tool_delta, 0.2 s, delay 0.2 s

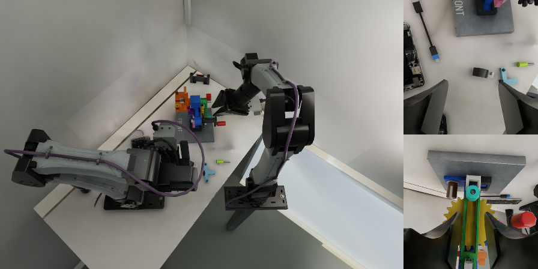R 61 734 487, -45 89 0, 10 5 -99, 32. L -75 706 292, 16 60 78, 98 -16 -8, 69. Camera 837, 1 88 47, 100 -1 0

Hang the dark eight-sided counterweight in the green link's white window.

R500500500500500500501 L463516525498520513501
